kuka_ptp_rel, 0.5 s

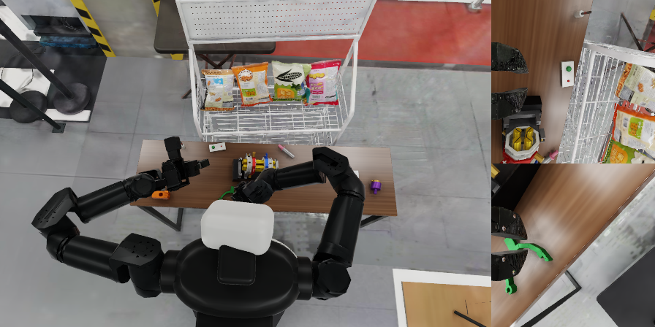R joints 91 -160 -59 -109 58 -19 46, 335 39 35, 24 24 -94, -71 70 0, 14. L joints -58 76 -76 -134 131 8 50, 424 175 185, 50 -27 -82, 6 -94 35, 20. Camera 4 -26 1327, 35 2 -94, 5 -100 -1

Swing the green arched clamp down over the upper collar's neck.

R: PTP_REL {A1 -4.23, A2 4.44, A3 -1.96, A4 -7.95, A5 -3.72, A6 -1.23, A7 3.56}
R: GRIP(14.4)
L: PTP_REL {A1 -2.26, A2 -0.30, A3 0.27, A4 2.51, A5 -3.39, A6 11.22, A7 -5.25}
L: GRIP(34.0)
